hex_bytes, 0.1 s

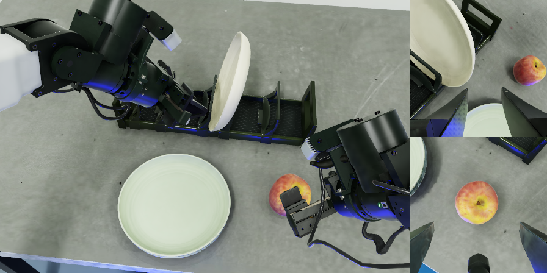R 167 499 251, -20 87 45, 91 0 41, 88. L -16 435 373, 68 69 24, 50 -21 -84, 33. Camera 623, 0 81 58, 100 0 0

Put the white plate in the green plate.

8008008008008008000008B57CD84D7DD86B71A9EA
